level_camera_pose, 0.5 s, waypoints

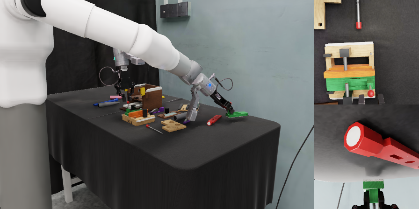R 304 309 1050, 70 67 25, -33 0 94, 12. L -130 258 1069, 13 98 -17, -78 -1 -63, 20. Camera 360, 0 26 97, 100 1 0
R576577512570567525467500594012 L468565517513598483422499437020

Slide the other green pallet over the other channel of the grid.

R542573477564566539448499585000 L468565517513598483422499438020
